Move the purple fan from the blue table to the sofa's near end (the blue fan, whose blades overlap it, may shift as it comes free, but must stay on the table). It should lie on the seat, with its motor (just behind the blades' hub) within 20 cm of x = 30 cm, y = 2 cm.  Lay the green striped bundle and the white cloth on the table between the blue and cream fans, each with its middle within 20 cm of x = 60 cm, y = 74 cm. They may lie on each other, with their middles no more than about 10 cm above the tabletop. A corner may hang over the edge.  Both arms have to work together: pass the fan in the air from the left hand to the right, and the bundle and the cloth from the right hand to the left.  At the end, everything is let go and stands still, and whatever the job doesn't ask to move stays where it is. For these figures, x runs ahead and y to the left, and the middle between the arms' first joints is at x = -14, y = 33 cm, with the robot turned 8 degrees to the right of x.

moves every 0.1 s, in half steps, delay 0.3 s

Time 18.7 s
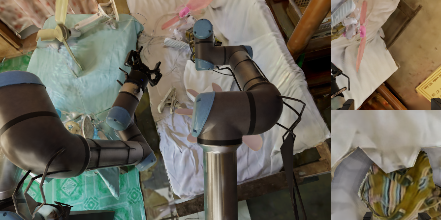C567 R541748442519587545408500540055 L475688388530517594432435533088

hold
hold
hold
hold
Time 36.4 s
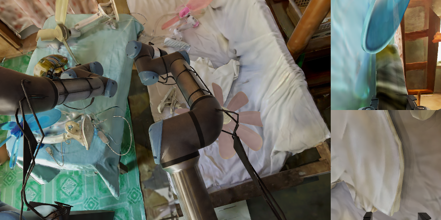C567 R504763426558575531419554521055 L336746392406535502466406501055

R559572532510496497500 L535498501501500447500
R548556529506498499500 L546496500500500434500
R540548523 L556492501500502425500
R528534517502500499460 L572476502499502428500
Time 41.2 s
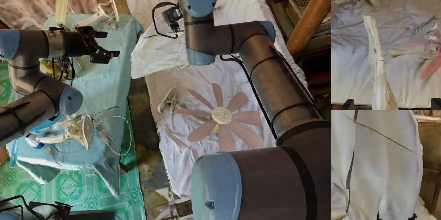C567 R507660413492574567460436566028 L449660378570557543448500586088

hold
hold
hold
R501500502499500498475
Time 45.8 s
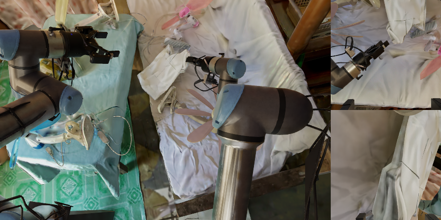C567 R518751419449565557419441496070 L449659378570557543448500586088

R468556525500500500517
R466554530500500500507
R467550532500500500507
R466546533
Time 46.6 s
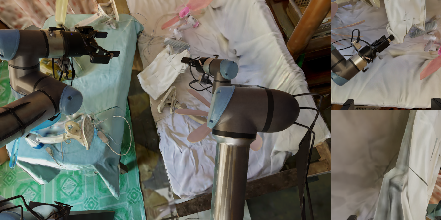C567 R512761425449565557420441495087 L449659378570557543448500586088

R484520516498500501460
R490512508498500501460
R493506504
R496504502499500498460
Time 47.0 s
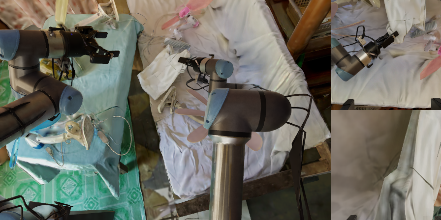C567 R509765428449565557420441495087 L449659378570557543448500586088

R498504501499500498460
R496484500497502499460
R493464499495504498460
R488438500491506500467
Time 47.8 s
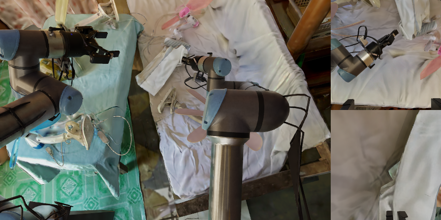C567 R507761429450567555419441499007 L449659378570557543448500586088

R486366483456530499500
R487356477447536499500
R489350472442540498500
R493344470440542499500
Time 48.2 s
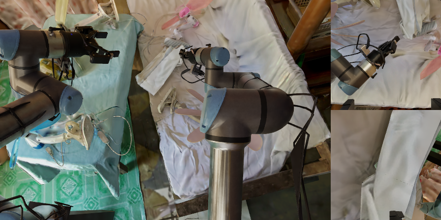C567 R505746428455574550420442515000 L449659378570557543448500586088

R496340468440542499500
R502338462443540497500
R507336459446538498500
R516334455451536497500
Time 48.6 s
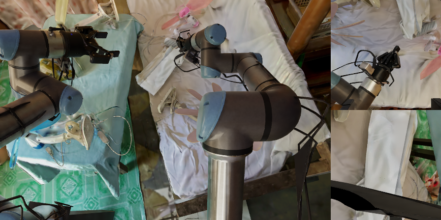C567 R504729425463586536424450542000 L449659378570557543448500586088

R524334452453534498500
R531332449458530498500
R536334446461528499500
R541334446463526500500
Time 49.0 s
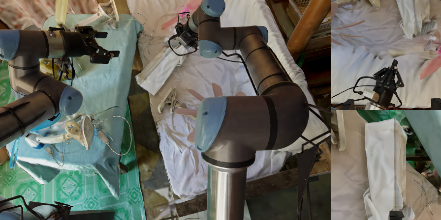C567 R505712421468592524431460561000 L449659378570557543448500586088

R544334444463526500500
R545336445465524499500
R544340446466524500500
R538362454472520499500
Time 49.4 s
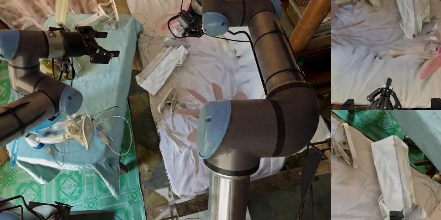C567 R510691414471595510440474575000 L449660378570557543448500586088

R531386460477518499500
R521420472484512500500
R514452483491508500500
R509476491496504500500
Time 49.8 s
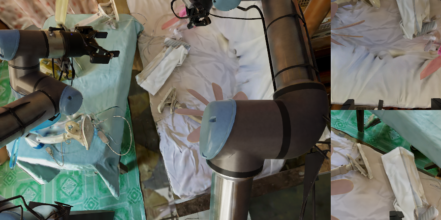C567 R514675409471596501446483582000 L449660378570557543448500586088

R507488496
R504494498
R504496500
R503496501
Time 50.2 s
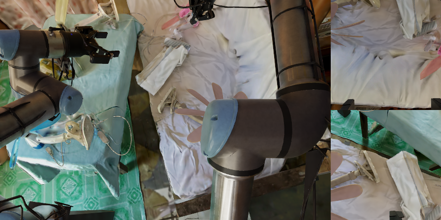C567 R515670407471596498448486585000 L449660378570557543448500586088

hold
hold
hold
hold
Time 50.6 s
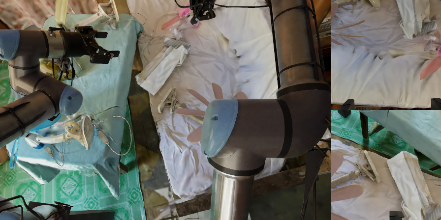C567 R516669407471596498449487585000 L449660378570557543448500586088

hold
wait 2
R488518502503498496514
R478536505505498493505
R455576509509494484517
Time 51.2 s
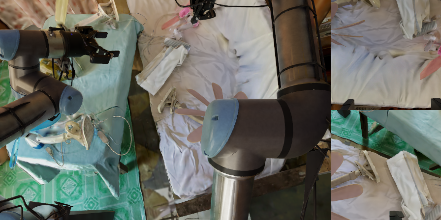C567 R516669407471596498449486585000 L449660378570557543448500586088

R437610514514492476517
R418642518519488469518
R404666521524488464525
R394682524526486460529
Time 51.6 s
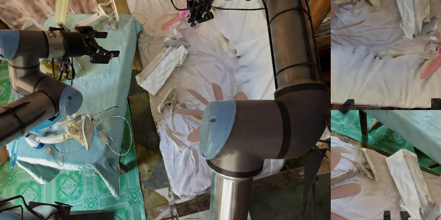C567 R512674408475597501447486584006 L449660378570557543448500586088

R390694524526486460528
R387696523527486458529
R385698524527484458528
R385698523527484458529
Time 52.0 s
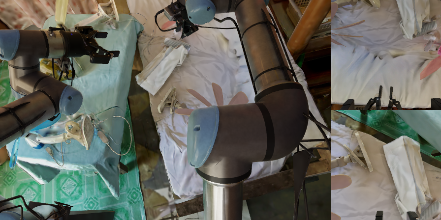C567 R499696411492599511439486578038 L449660378570557543448500586088

R385698523527484458528
R393698525526486460526
R399698528524488461524
R420690537520490471515
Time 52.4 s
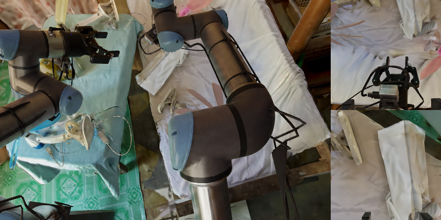C567 R487717415506597521433488573060 L449660378570557543448500586088

R438686545516492475514
R462676551510494485500
R480668555506496490500
R489642547502498495500
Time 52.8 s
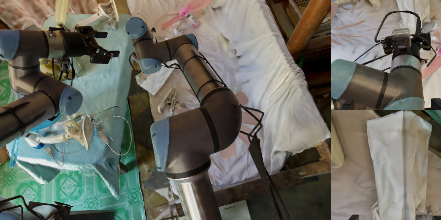C567 R476740419519593531428491569084 L449660378570557543448500586088

R497618540
R500582525
R503554514
R504532507
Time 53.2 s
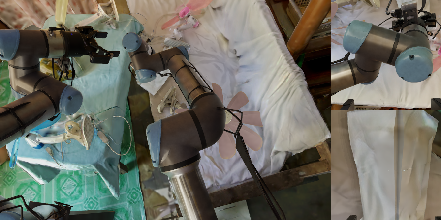C567 R473758425522591534427492568088 L449660378570557543448500586088

R503518501
R502512499
R504510498
R504508498
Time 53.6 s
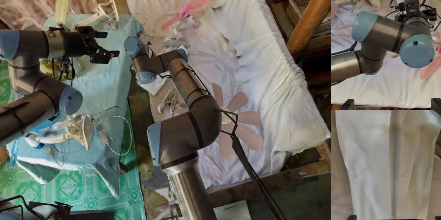C567 R473763427522591534427492567088 L449660378570557543448500586088

R502504499
hold
hold
hold
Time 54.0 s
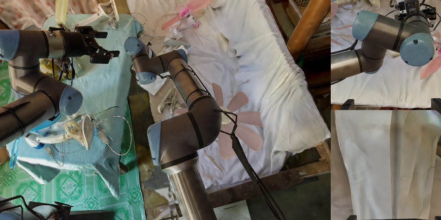C567 R473764427522592534427493568088 L449660378570557543448500586088

hold
R503514505
R506528511
R511548519
R514562525
R514564525
R513562523
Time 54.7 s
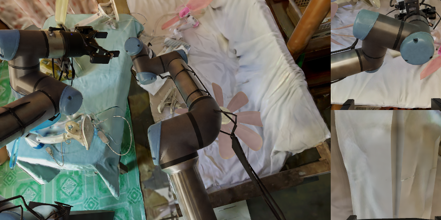C567 R474767428522592534427493568088 L449660378570557543448500586088

R512556521
R510548518
R507536512500500500460
R505524509500500500460
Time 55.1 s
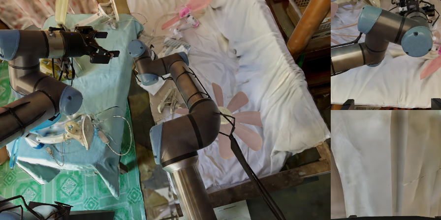C567 R475774431522591534427493568088 L449660378570557543448500586088

R502512504500500500460
R501504502
R501502497500500500460
R500500496500500500460
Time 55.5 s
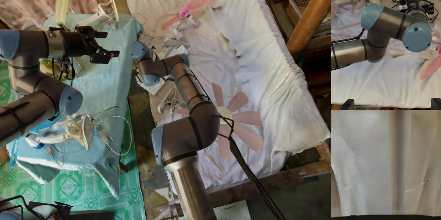C567 R476778433522591534427493568073 L449660378570557543448500586088

R500496496500500500460
R499492494500500500460
R499488494
R499484494
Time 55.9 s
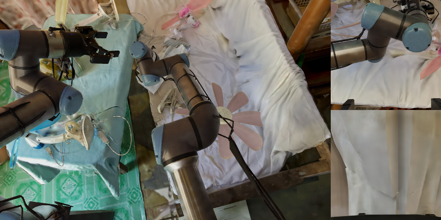C567 R476777433522591534427493567070 L449660378570557543448500586088

R497482495500500500460
R497480495500500500460
R496474493500500500460
R496470493500500500460
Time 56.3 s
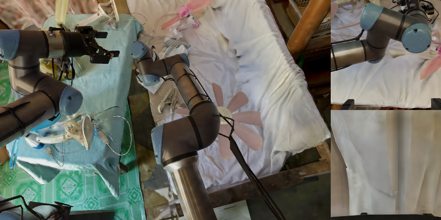C567 R476776432522591534427493567064 L449660378570557543448500586088

R493464492500500500460
R493458492500500500460
R494466494500500500460
R495474496500500500460
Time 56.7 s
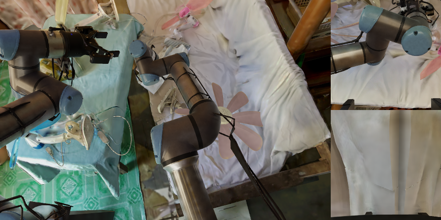C567 R476773431522591534426493567049 L449660378570557543448500586088

R496484497500500500462
R498492496500500500477
R498498496500500500488
R499498498500500500493
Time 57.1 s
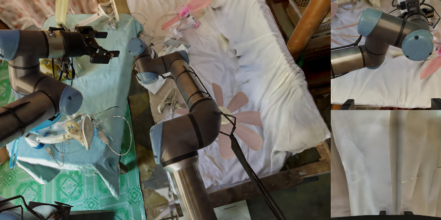C567 R475769431522591534426493567012 L449660378570557543448500586088

hold
hold
hold
hold
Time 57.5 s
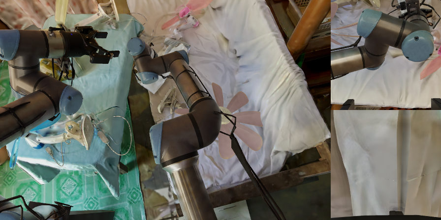C567 R475769430523591534426493567001 L449660378570557543448500586088

R497490495500492496514
R495482487500486491506
R490462474498470480521
R485444460496456472520
R479434450496442463523
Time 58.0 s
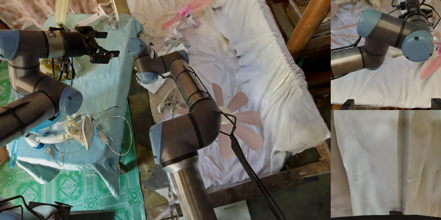C567 R475768430523591534425494566001 L449660378570557543448500586088

R473430442495432457529
R467446440495424453527
R460462440494420451525
R456480442495420450522
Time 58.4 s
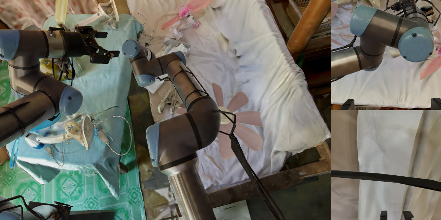C567 R472760424527588539412506547028 L449660378570557543448500586088

R453492444494418448520
R449500446494418448520
R449506446494418448520
R448508447494418448521
